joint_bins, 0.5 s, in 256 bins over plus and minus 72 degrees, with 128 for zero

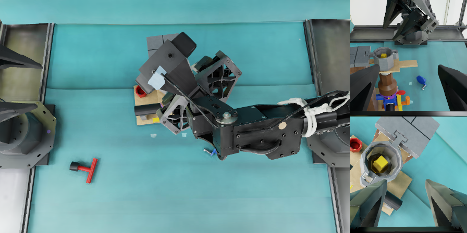R joints 12 11 -17 -46 89 53, 50 -14 310, 68 24 -69, 60 -72 34, 39. L joints 1 -66 44 -2 28 1, 0 231 403, 0 -99 -13, -100 1 0, 61. Camera -158 -3 784, 26 2 -96, 0 -100 -2

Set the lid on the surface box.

126 106 163 130 101 66 119 128 128 128 128 128 128 236
